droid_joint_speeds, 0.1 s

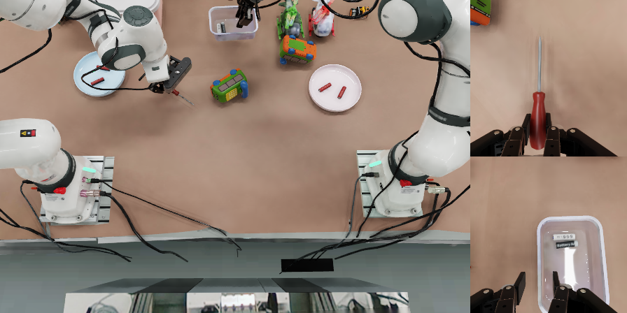R joints 36 33 4 -99 18 142 -66, 526 -38 116, -1 30 -95, 100 2 -1, 40. L joints 6 16 -45 -148 27 156 61, 312 218 40, -1 -1 -100, -82 57 0, 23. Camera -242 -14 1030, 28 0 -96, -2 -100 -1

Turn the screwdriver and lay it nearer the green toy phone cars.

[0.00, 0.00, 0.00, 0.00, 0.00, 0.00, 0.00, 0.55, -0.11, 0.16, 0.16, 0.06, 0.25, 0.04, -0.14, 1.00]
